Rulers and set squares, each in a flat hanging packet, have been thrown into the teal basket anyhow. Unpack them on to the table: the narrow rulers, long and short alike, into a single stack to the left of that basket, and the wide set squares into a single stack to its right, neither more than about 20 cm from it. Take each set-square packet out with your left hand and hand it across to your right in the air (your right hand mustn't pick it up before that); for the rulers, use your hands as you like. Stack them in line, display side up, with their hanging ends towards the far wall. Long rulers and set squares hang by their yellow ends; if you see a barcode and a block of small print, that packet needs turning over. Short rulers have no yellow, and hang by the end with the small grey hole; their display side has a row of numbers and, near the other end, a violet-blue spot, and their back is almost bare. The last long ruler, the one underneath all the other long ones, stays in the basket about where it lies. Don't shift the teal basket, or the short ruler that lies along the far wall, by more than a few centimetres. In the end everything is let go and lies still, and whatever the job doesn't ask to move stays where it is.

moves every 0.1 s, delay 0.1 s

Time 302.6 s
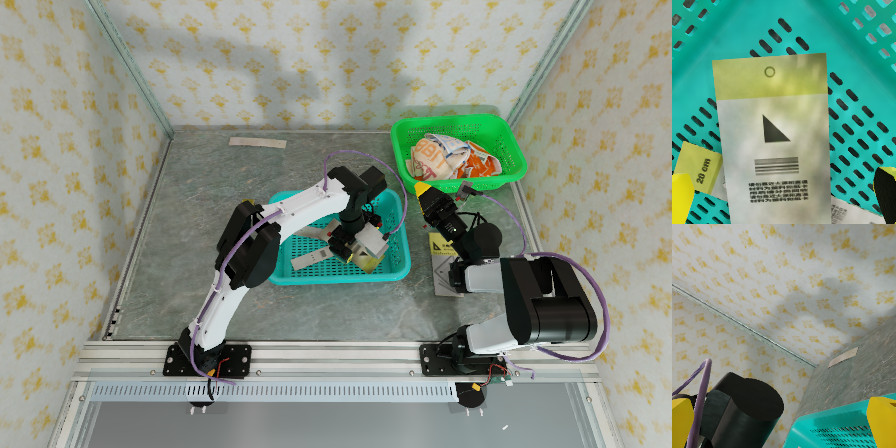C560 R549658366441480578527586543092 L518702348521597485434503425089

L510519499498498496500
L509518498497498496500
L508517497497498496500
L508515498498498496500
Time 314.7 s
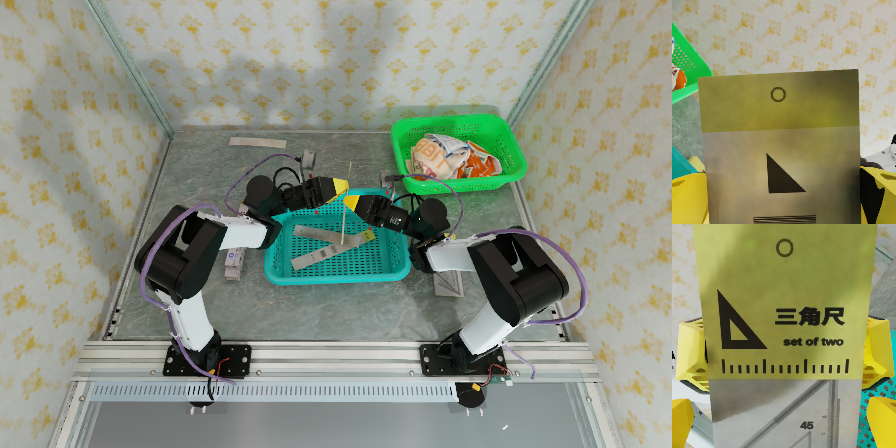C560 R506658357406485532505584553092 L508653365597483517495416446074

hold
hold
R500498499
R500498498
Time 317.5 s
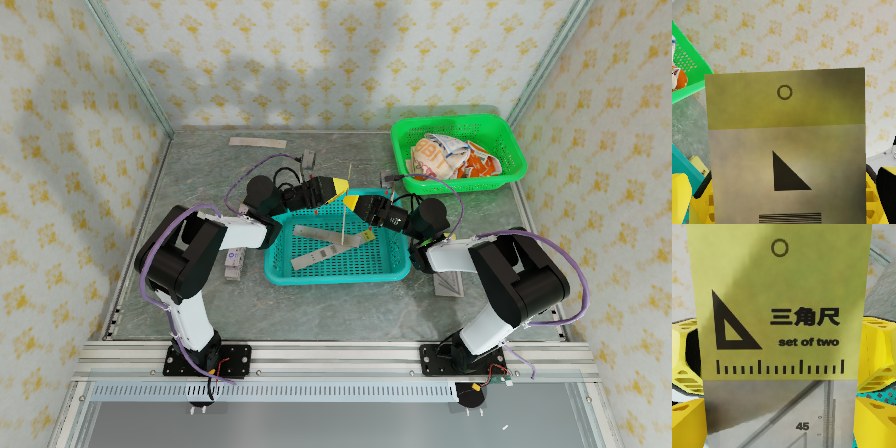C560 R506657357407486533506584554074 L508654365597483518495416446092

R520511498491505481500 L470503493
R521517498490506476500 L461504496500494499500
R519526498487506472500 L459501496499489498500
R517534501485506470500 L460497498499484496500
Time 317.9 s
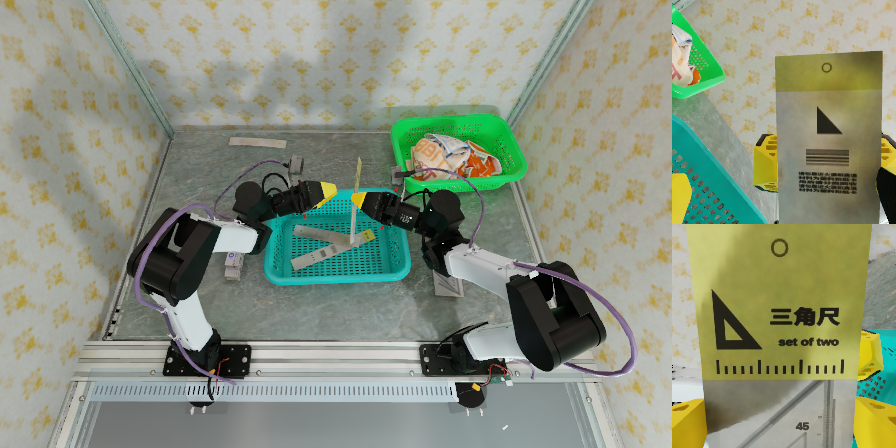C560 R511653355407498538519584551074 L500657363596485522498414449092

R518536500484507470500 L460493504499480495500
R521537499484507470500 L457494512498477495500
R523535497485508470500 L455495516498475495500
R525532496486507470500 L453495518497474495500
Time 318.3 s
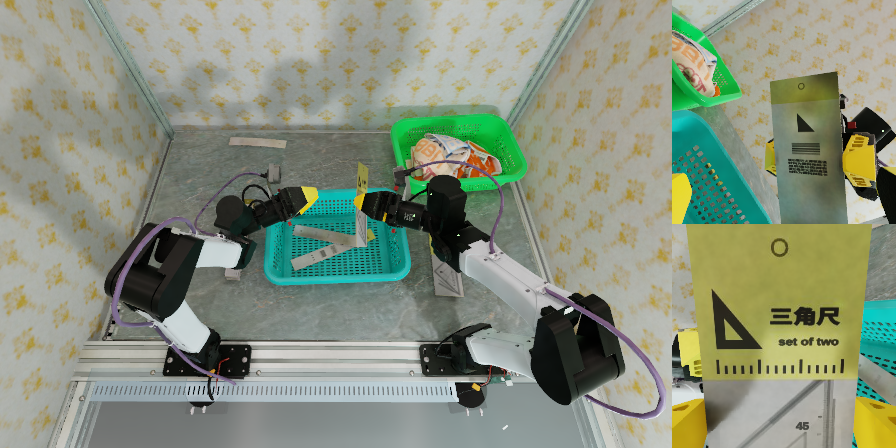C560 R515657354413525542542582539074 L489657362591484538505413451092

R526530494487507470500 L452497518497474495500
R527528492487507470500 L452499517496474495500
R527527490487507470500 L452501516495473495500
R528526489487506470500 L457503514494476495500
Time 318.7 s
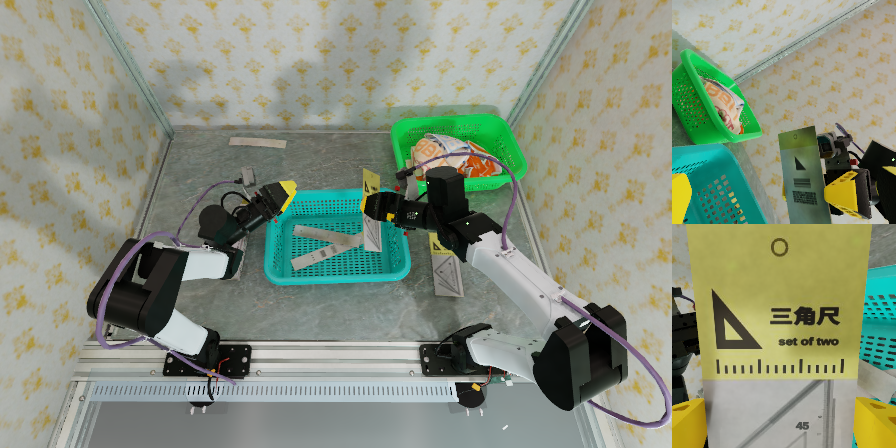C560 R522663354426551544565572526074 L476656366579482559513411455092

R528525487487505471500 L462504513494479496500
R529527487487505471500 L473507511494485497500
R530529487486505470500 L482509509494491498500
R529530487485505470500 L489509506495494499500
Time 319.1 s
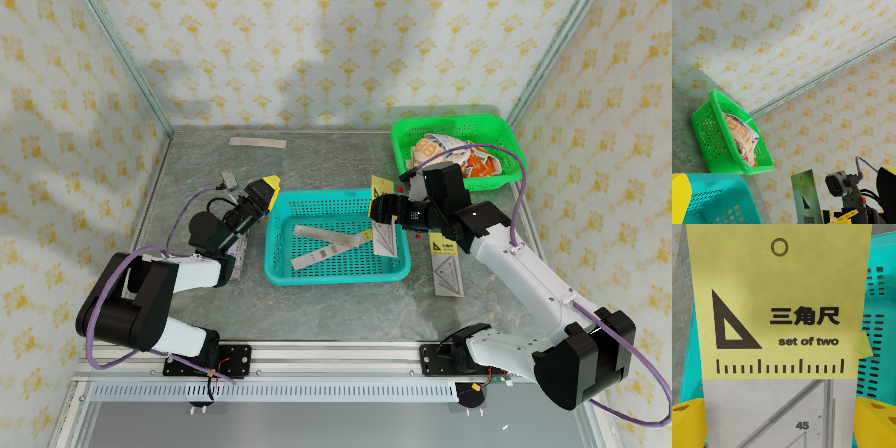C560 R529665351444570544581556515074 L467655368567480572517410459092

R530528487485506470500 L491508505496496499500
R531526487485506470500 L492507504496497500500
R530524488486506471500 L493507504497497500500
R525520490488504477500 L494506503497498500500
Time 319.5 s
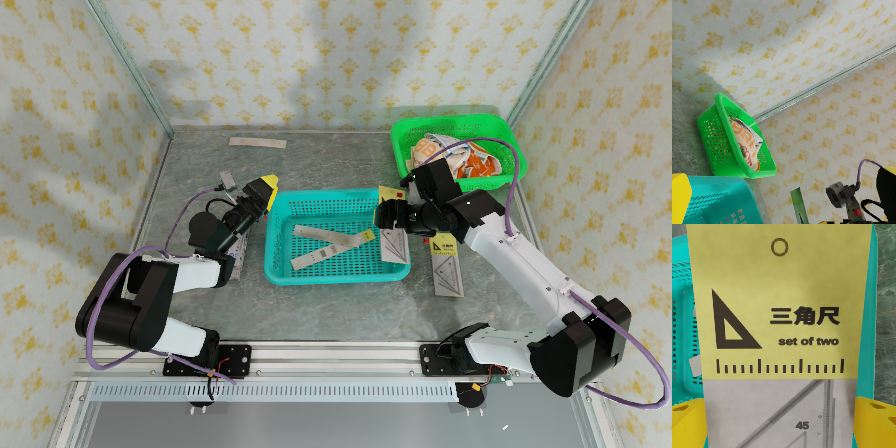C560 R535670349465585538593536505073 L466656369565481574518409462092

R523518490489504479500 L497504502
R521515490489504481500 L498502501
R519513491490503482500
R518513492490504483500
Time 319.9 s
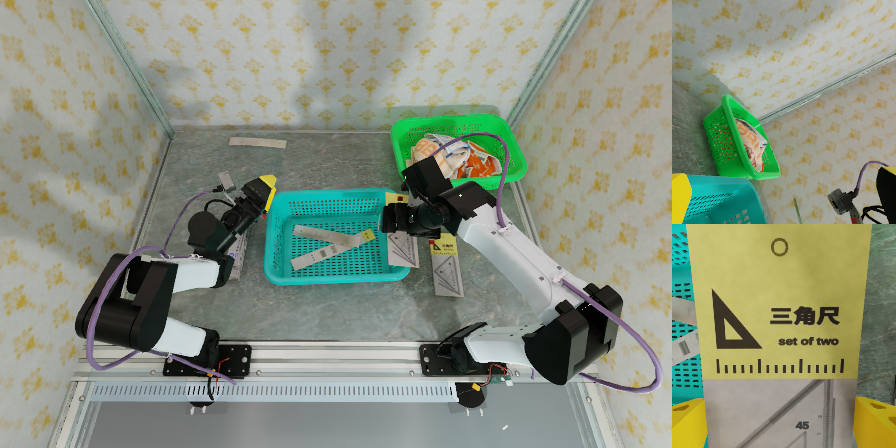C560 R540673347481592534598520500073 L465657369563483575518409464092

R518513491490504484500
R517512491490504485500
R517512491490504486500
R514510492491503488500
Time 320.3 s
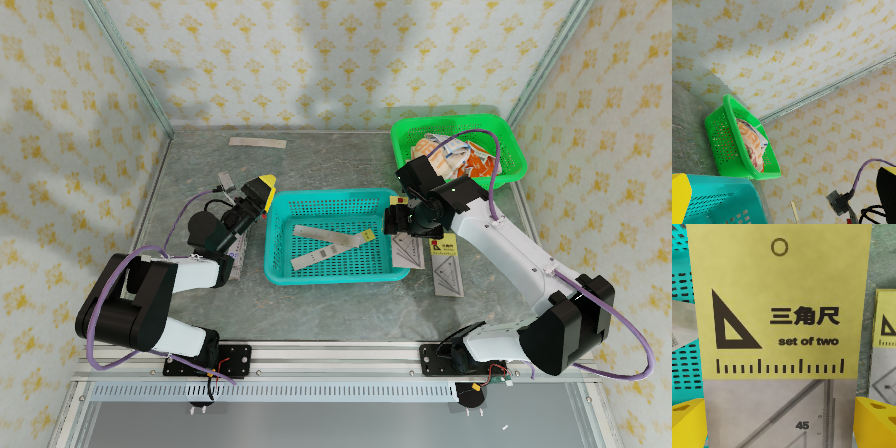C560 R543674347492595530600509497073 L465657369563483576518408464092

R511509492493503490500
R509508493494502492500
R507507493494501494500
R507507494494501494500
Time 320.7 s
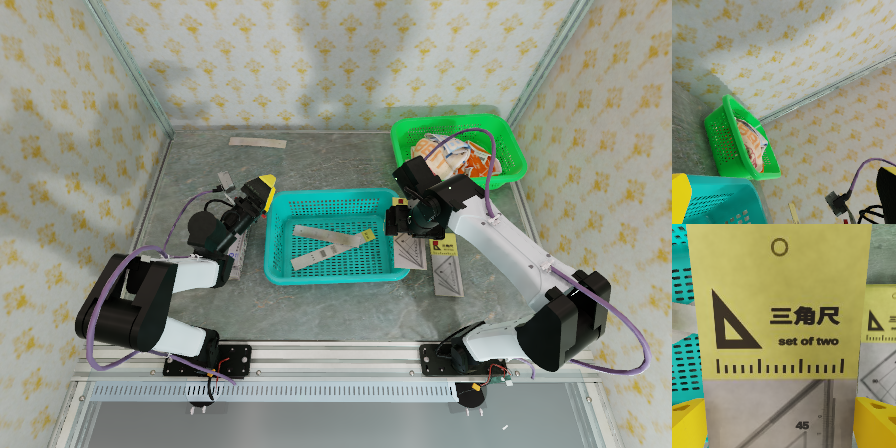C560 R545675346497596529600505495073 L464657369563483576518408464092

R507507494494501495500
R506506495495501495500
R504504496496501497500
R502501498
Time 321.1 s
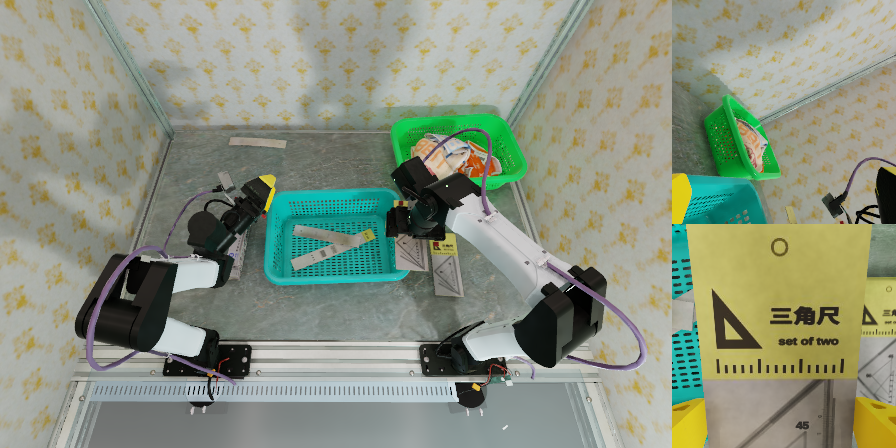C560 R546677345501597525600501494073 L464657369563483576518409464092

hold
hold
hold
hold
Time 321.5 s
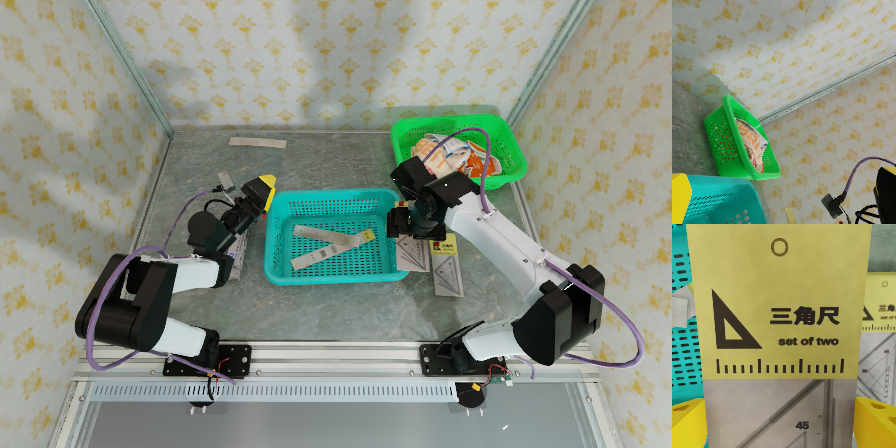C560 R546677345502597524600500494073 L464657369563483576518409464092

hold
R515502500
R530504500
R531505499
R534508496
R533509495501495502500
R536512495501494502500
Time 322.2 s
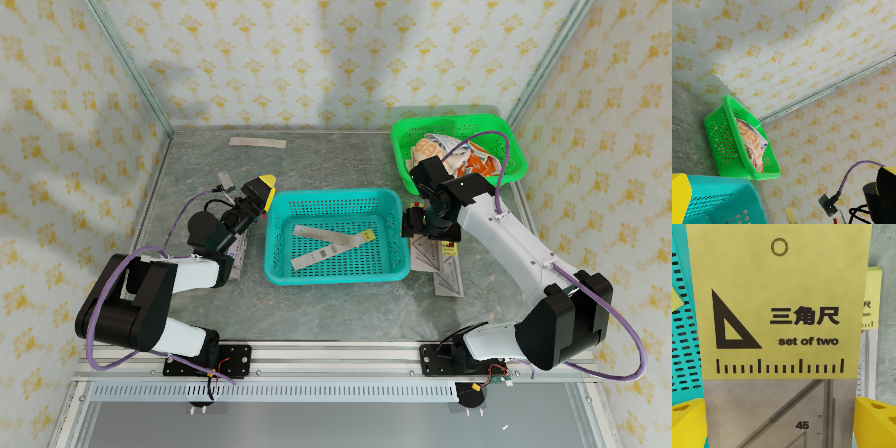C560 R557679345505598522599497489073 L464657369563483576518409464092

R533519498502494503500
R527526500503493503500
R522530501504492504500
R518533503505493504500
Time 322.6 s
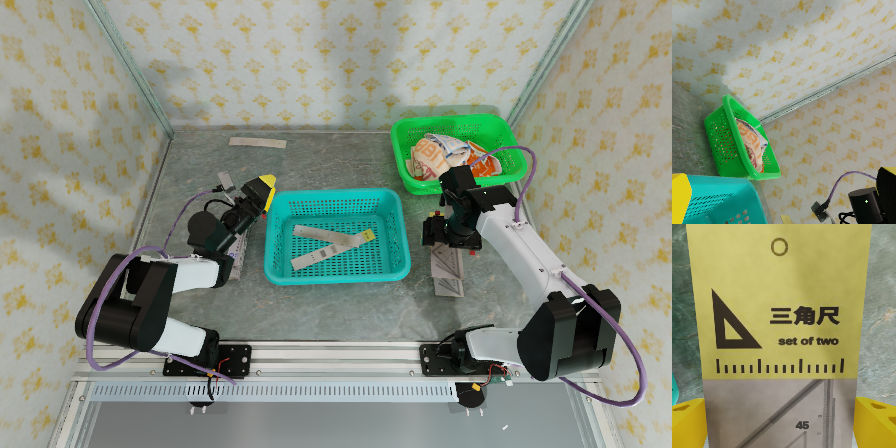C560 R570686342507598518599496488073 L464657369563483576518409464092

R514534505507493504500
R509531507507493504500
R506528509508494503500
R503523511508494503500
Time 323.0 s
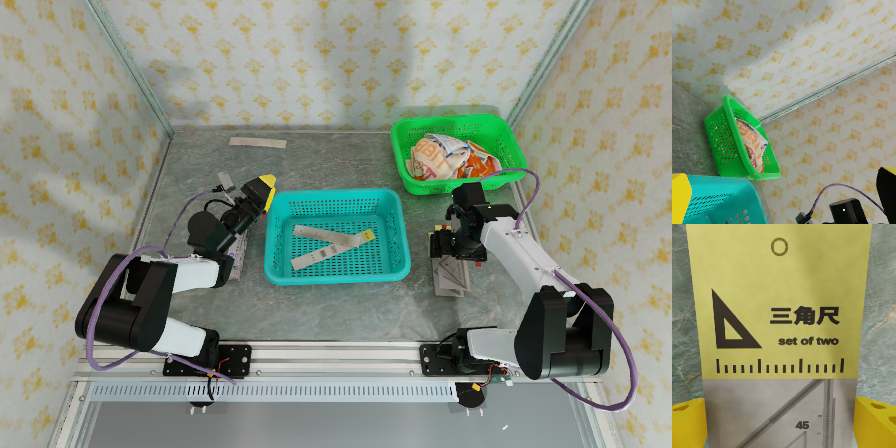C560 R576697340505598517599496490073 L464657369563483576518409464092

R501522509507495503500
R500520508505496503500
R499519507504496503500
R498517505504497503500
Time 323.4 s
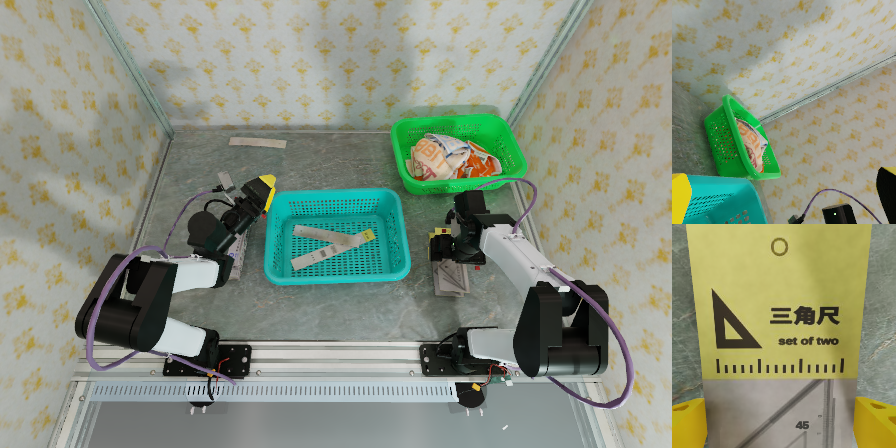C560 R578703341505598520600497491073 L464657369563483576518409464092

R498513504504497503500
R497512503503497503500
R497512504503497503500
R498513502502497503500
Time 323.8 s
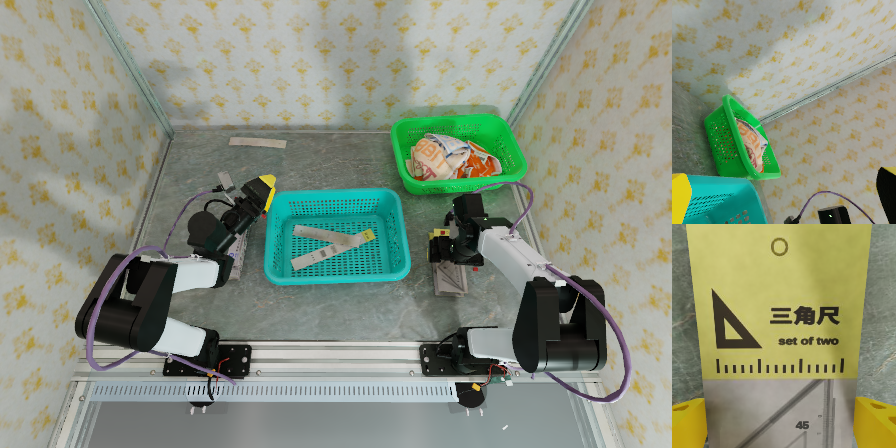C560 R578706342505598521600497492073 L464657369563483576518409464092

R498513501502497503500
R498512501502497503500
R497510501502497503500
R497508501502497503500
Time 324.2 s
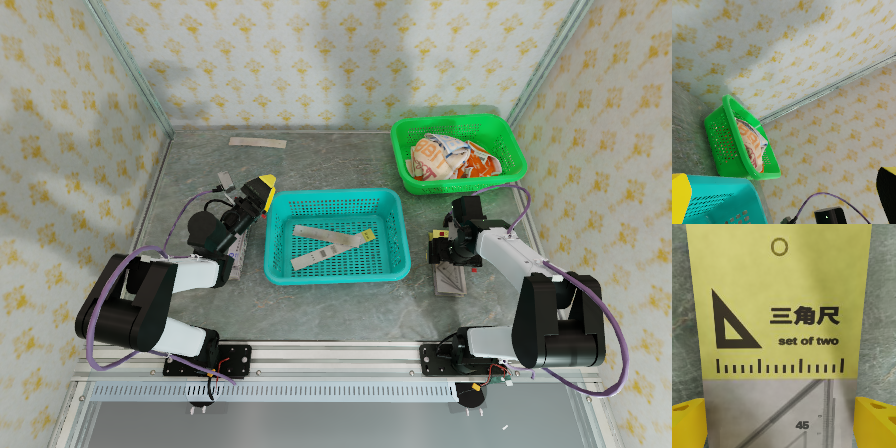C560 R578708342505598522600497492073 L464657369563483576518409464092

R497506500502497503500
R497506500501497503500
R497506499501497503500
R497506499501497503500
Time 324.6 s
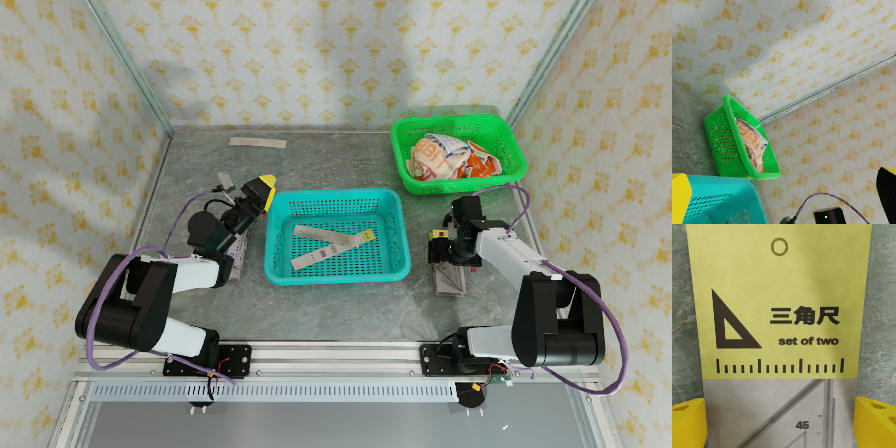C560 R578709342505597522600497492073 L464657369563483576518409464092

R498504499501498503500
R498502501
R499500502
hold
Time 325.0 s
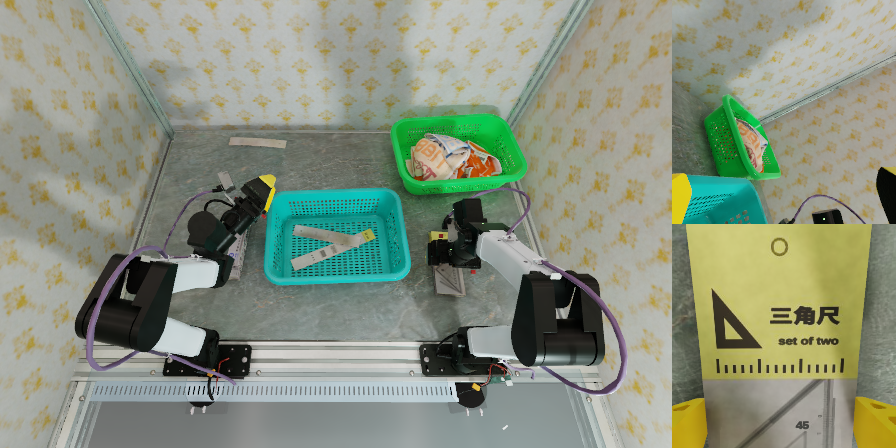C560 R577710342502597522600500494073 L464657369563483576518409464092

hold
hold
hold
R501500499500500499520
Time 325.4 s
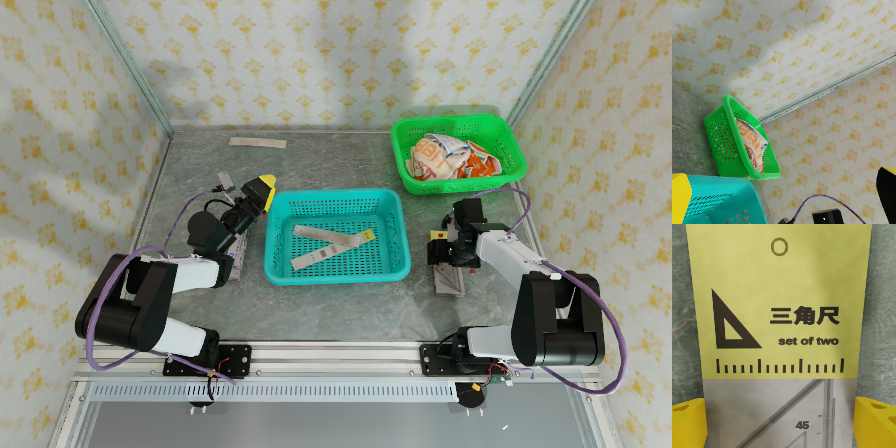C560 R577710342501597523600500494073 L464657369563483576518409464092

R500500499500500499520
R500500499500500499512
hold
hold
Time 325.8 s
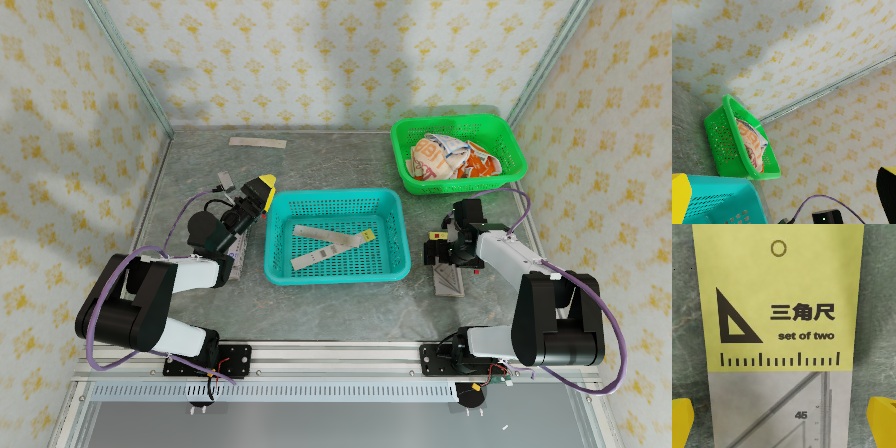C560 R577710342501597523600500494092 L464657369563483576518409464092

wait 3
R501486500500498500500
R500473500500495501500
R497455502501488502500
R494443504501482504500
R487444502500477505500
R480451497497474506500
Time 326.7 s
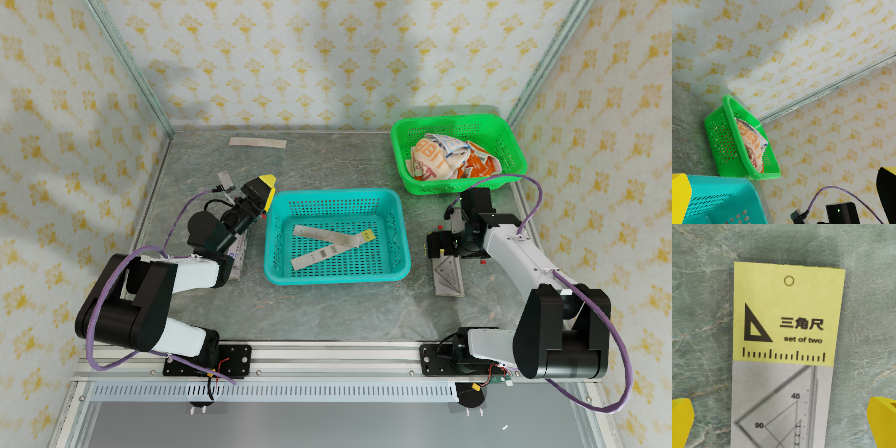C560 R577698346499596527600500504092 L464657369563483576518409464092

R471459494495472506500
R464462495495472506500
R457468497496472505500
R454475499496473505500
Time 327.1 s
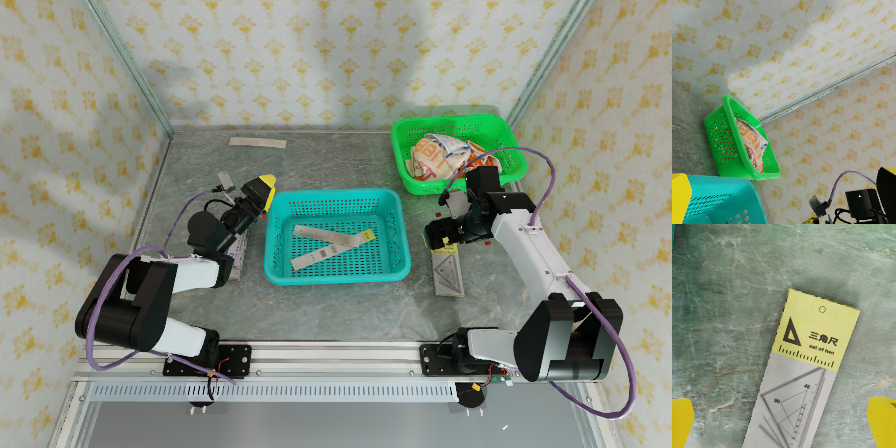C560 R570684348489596527596503528092 L464657369563483576518409464092

R465484497495480504500
R464488498495481503500
R461489500496481503500
R463490501497483503500
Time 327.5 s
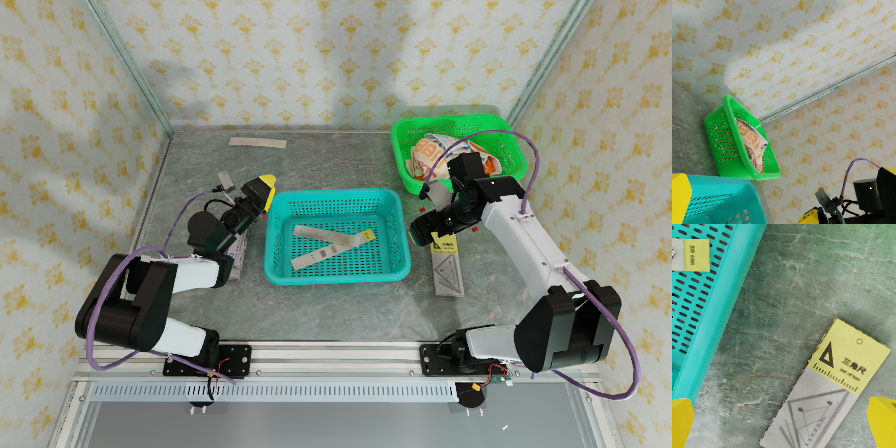C560 R559679349482596523588505548092 L464657369563483576518409464092

R461493502498483503500
R459495503499483503500
R460497503499484502500
R458499504500483502500
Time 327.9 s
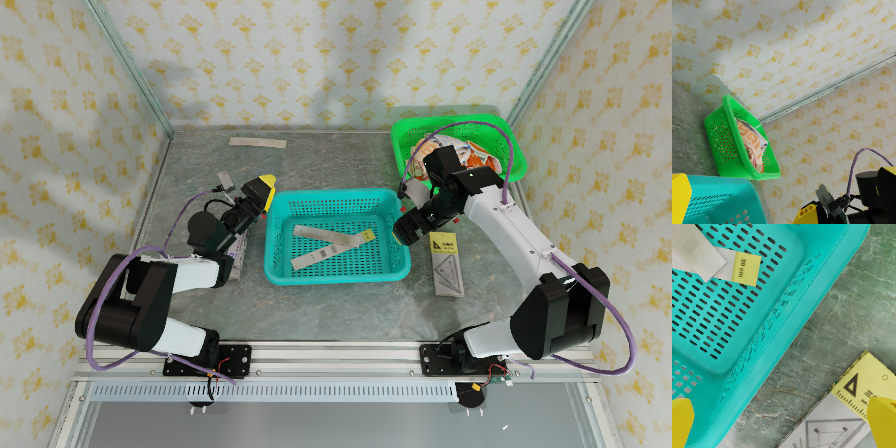C560 R547678350478596519578505562092 L464657369563483576518409464092

R457500505500483502500
R459500506501484502500
R456501508502483503500
R454501509503483503500
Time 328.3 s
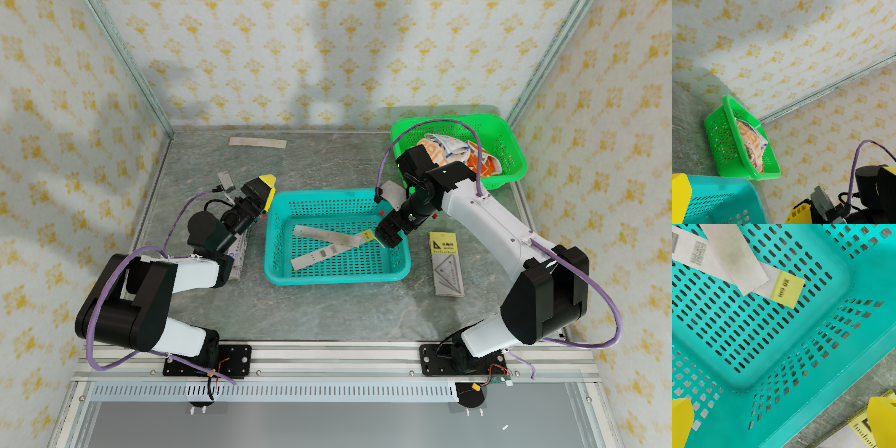C560 R536680350476596514567506574092 L464657369563483576518409464092

R457500510503484503500
R454500510504483503500
R452500510504482503500
R457500509503483503500
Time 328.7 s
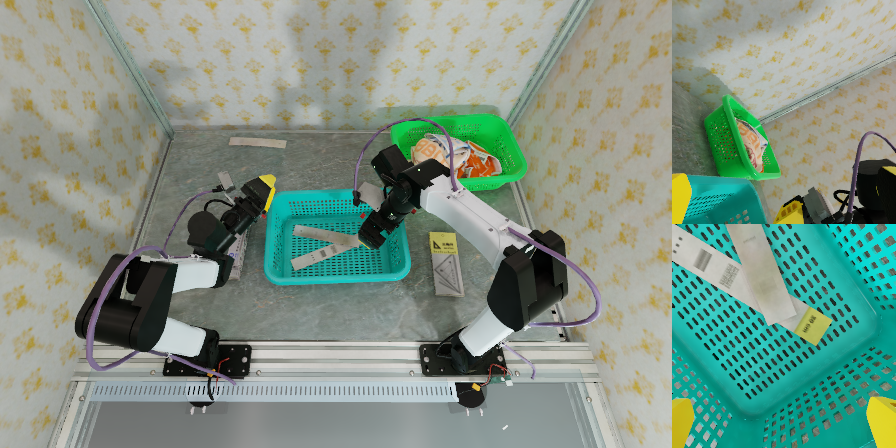C560 R524681352474596512555504583092 L464657369563483576518409464092

R458498509503484503500
R463497507502485503500
R464495506502486503500
R468496503501487502500
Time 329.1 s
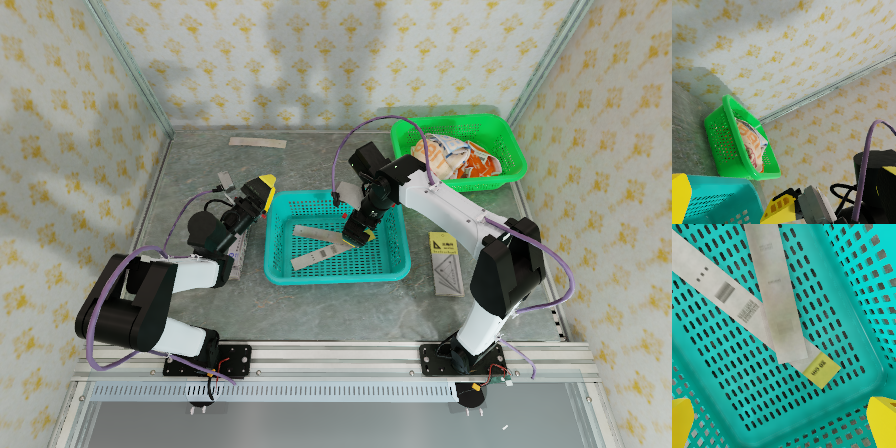C560 R514681354472595512542501591092 L464657369563483576518409464092

R476498501500490502500
R481498500499491501500
R483498499498492501500
R483498498497492501500
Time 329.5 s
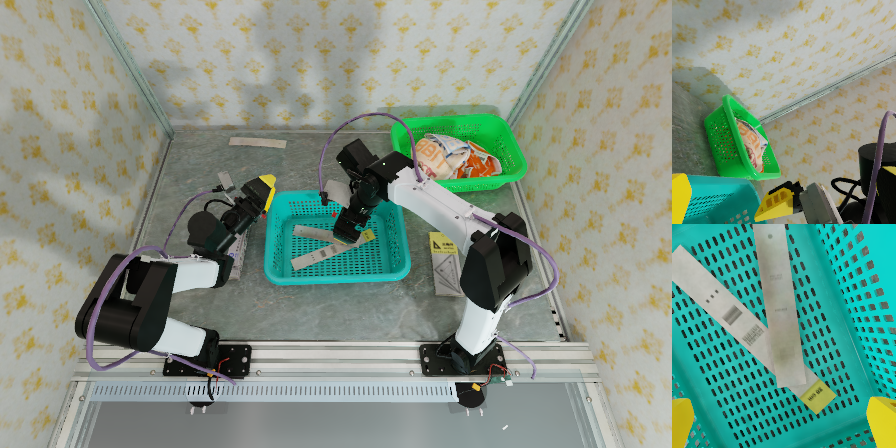C560 R507680356470595513535498594092 L464657369563483576518409464092

R484499496497493501500
R486499495496493500500
R486499495496493500500
R486500495496493500500
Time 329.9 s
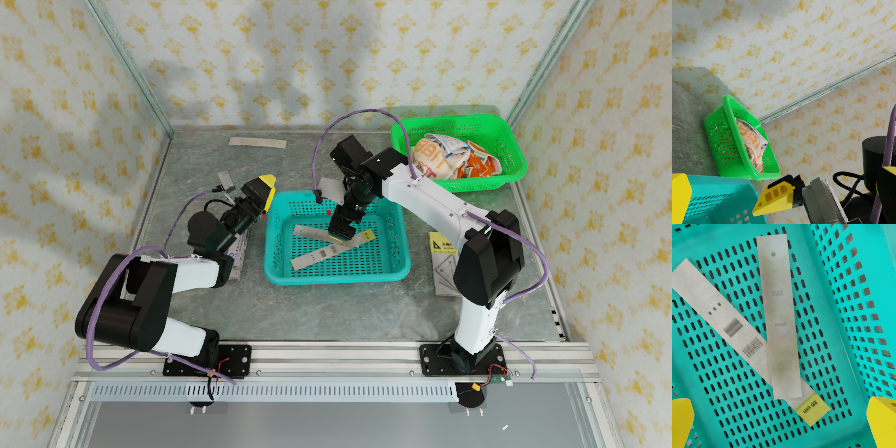C560 R504679357469594513531497595092 L464657369563483576518409464092

R489501494496495500500
R492502493496496500500
R494502494496496500500
R494502494496497501500
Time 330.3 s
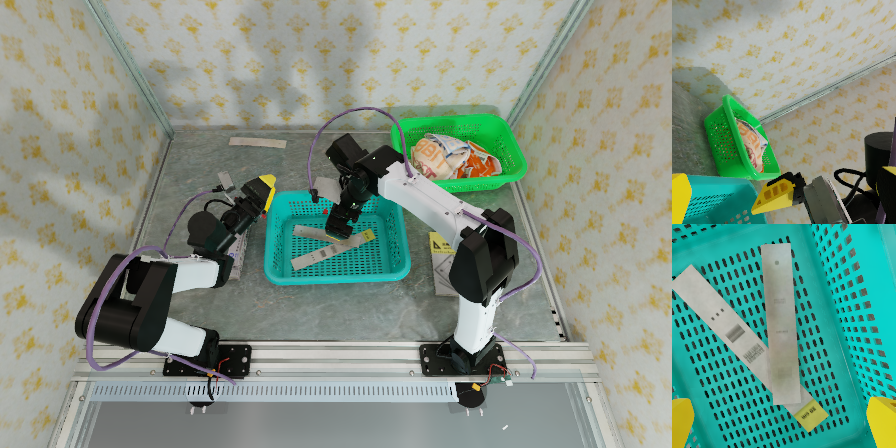C560 R502679358469594512528497596092 L464657369563483576518409464092

R494502494496497501500
R494502495496497501500
R495502496497497500500
R496502496498498500500
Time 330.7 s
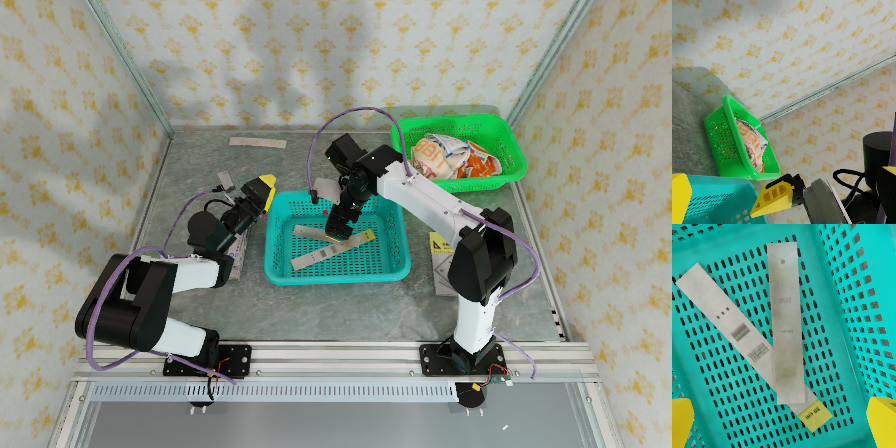C560 R502679357469594510527499596092 L464657369563483576518409464092

R498501497
hold
hold
hold
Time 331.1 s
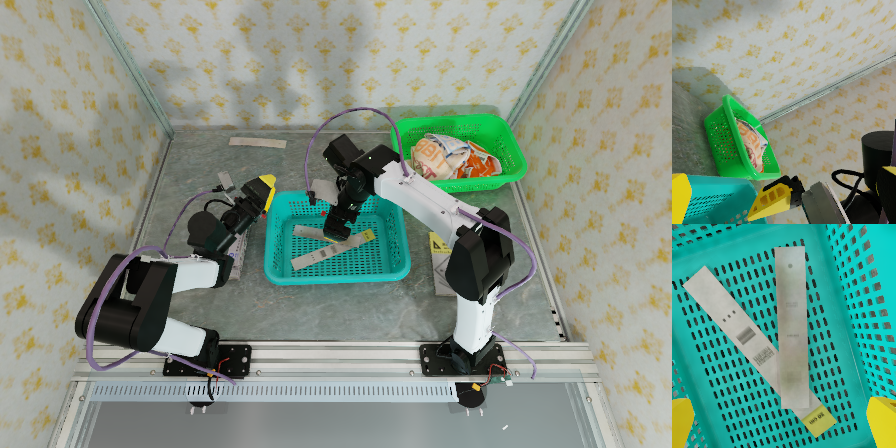C560 R501679356468594508526500597092 L464657369563483576518409464092

hold
R497514503500500500460
R494529506500500500460
R494535505499499499476
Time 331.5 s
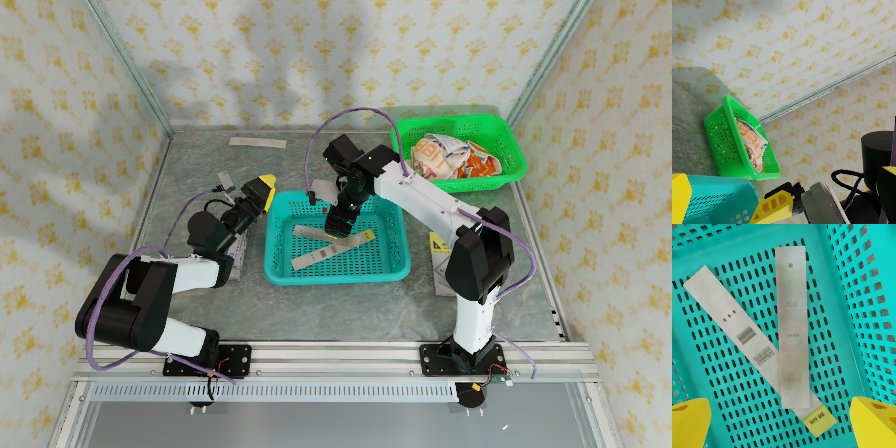C560 R500680356468594508525501597064 L464657369563483576518409464092

R490543508
R485544512
R482543514502498502500
R486531511502498502500
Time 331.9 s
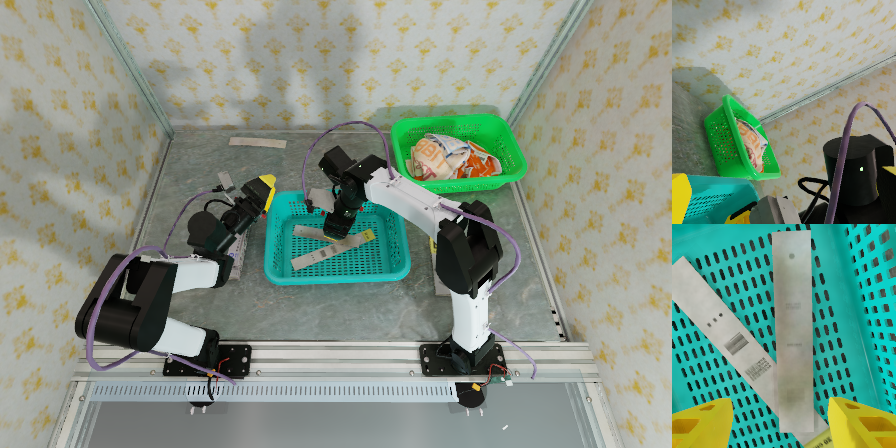C560 R499692358471595505525503597051 L464657369563483576518409464092

R489529508502499502500
R492526506503499502500
R492528505502499502500
R494523504
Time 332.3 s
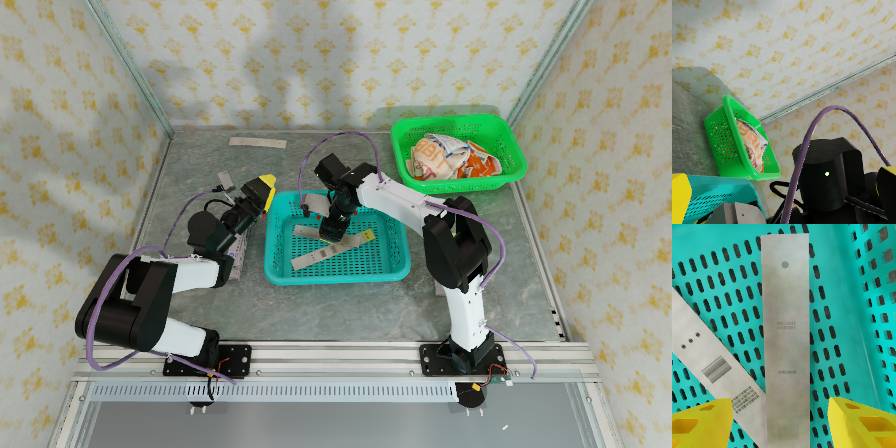C560 R496700360470595505524502597051 L464657369563483576518409464092

R496521504
R497518502
R498519502
R498518501
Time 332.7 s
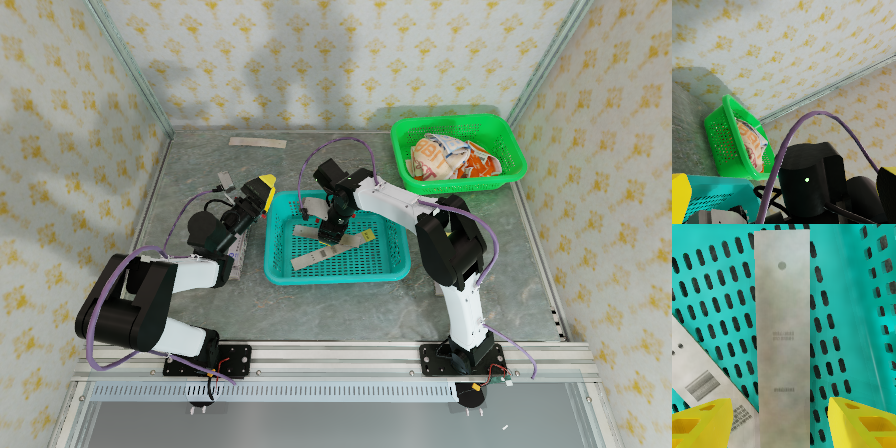C560 R495704361469595505523502597051 L464657369563483576518409464092

R499517501
R499516500
R499516500
R499516500
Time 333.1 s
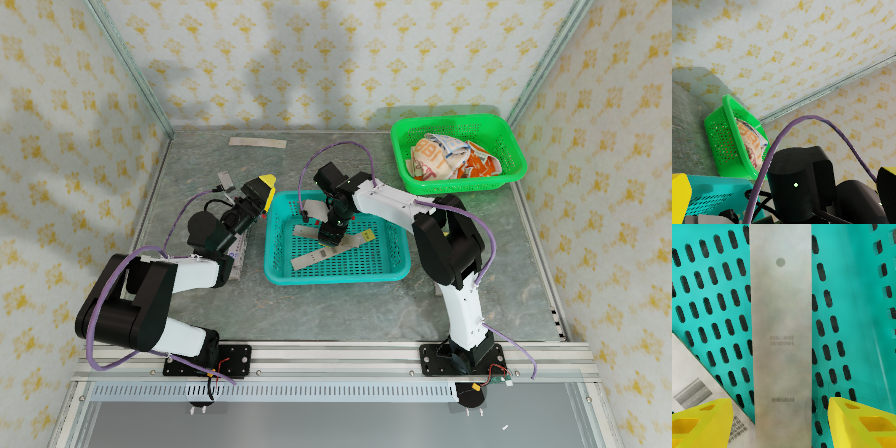C560 R495707361469595505523502597051 L464657369563483576518409464092

R499516500
R500514500
R500512499
R500510499
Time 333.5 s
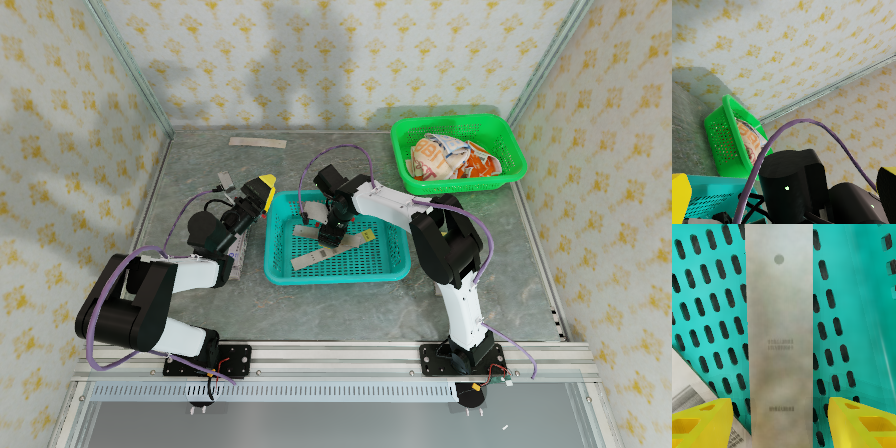C560 R495709361469595506523502597051 L464657369563483576518409464092

R500509499
R500508499
R500508499
R500507499
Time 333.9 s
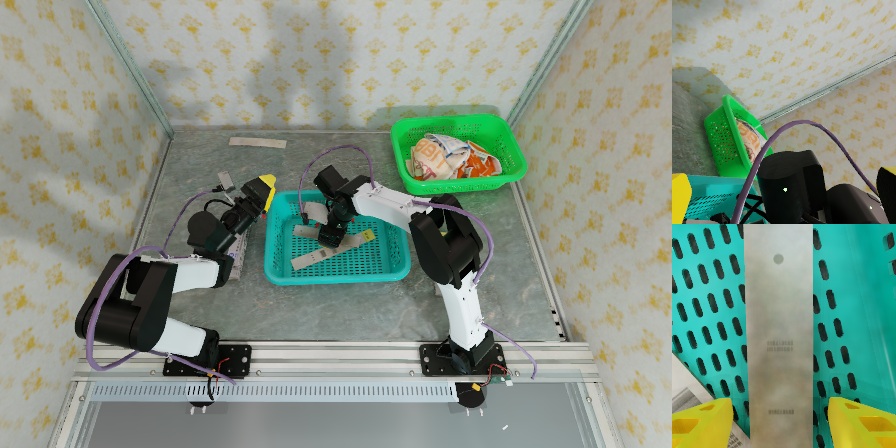C560 R495710361469595506523502597051 L464657369563483576518409464092

R500505500
R500502500
hold
hold
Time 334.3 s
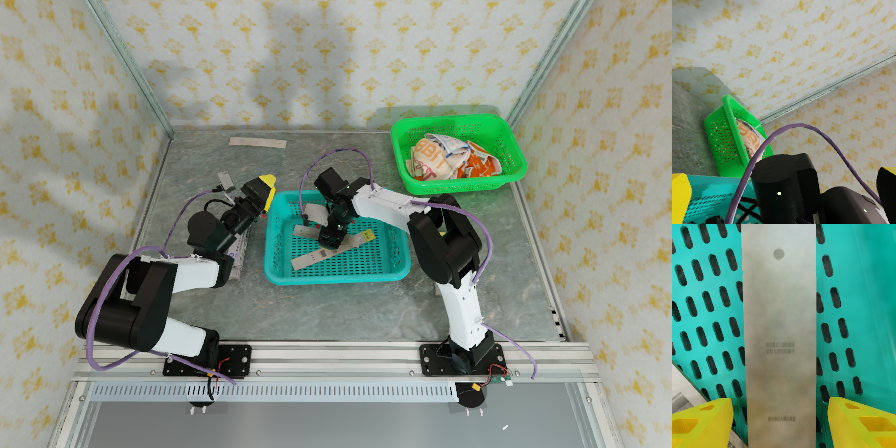C560 R494712361469595506523501597051 L464657369563483576518409464092

hold
R501499499 L510501492500502500473
R500498499 L521503485499505499473
R501498499 L529505475499507499485
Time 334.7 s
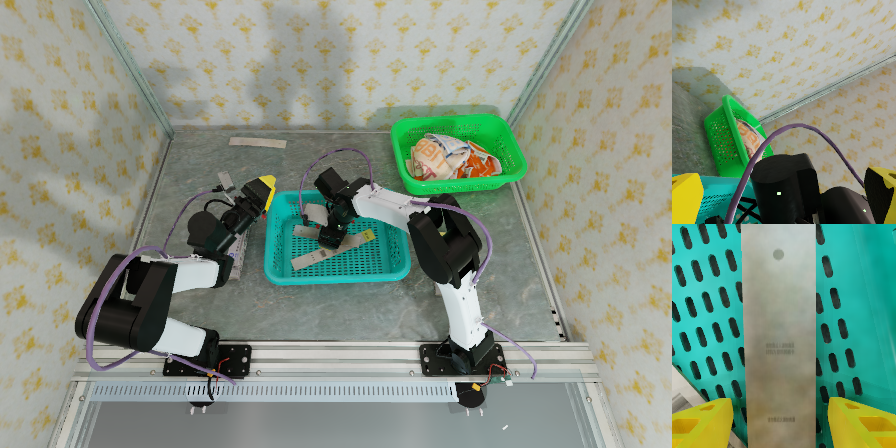C560 R494712361469595506523501597051 L465657369564483575518409464073

R500498499 L534509468497508499500
R500498499 L530510468497507499500
R500498499500500500479 L528508469498506499500
R501498499500500500479 L527510469497505499500
